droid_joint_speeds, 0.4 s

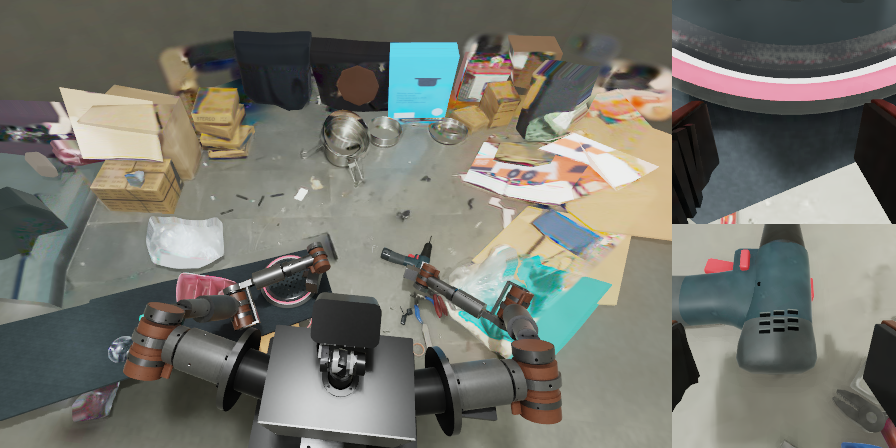R joints -56 66 31 -69 -1 62 84, 578 -337 120, 64 -21 -74, -30 -95 1, 71. L joints -117 -96 141 -76 -18 97 -147, 436 124 195, 0 0 -100, 99 -12 0, 56. Camera -193 10 1540, 57 4 -82, 9 -100 2

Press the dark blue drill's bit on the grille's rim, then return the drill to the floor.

[-0.01, 0.11, 0.04, 0.30, -0.07, -0.21, 0.00, 0.00, -0.01, 0.03, -0.05, -0.14, -0.05, 0.10, -0.02, 0.23]
